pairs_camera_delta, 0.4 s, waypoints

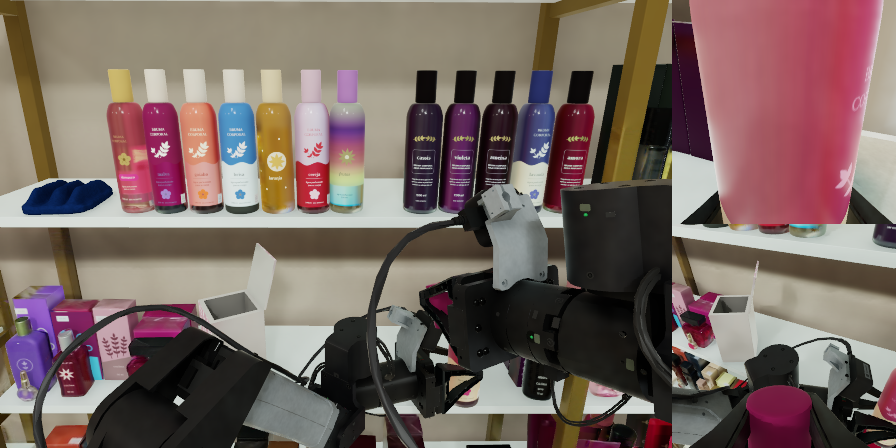R 100 69 425, -46 -3 89, 88 -13 45, 25. L 188 209 657, 96 -11 26, 28 22 -94, 46. Camera 498, 0 -95 -32

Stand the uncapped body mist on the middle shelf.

R: position x=+14 y=+15 z=-6 rotation rx=-3.6 ry=-7.2 rz=-5.6 grip=-25 | L: position x=+35 y=-5 z=+46 rotation rx=+2.1 ry=-1.8 rz=-0.4 grip=-45
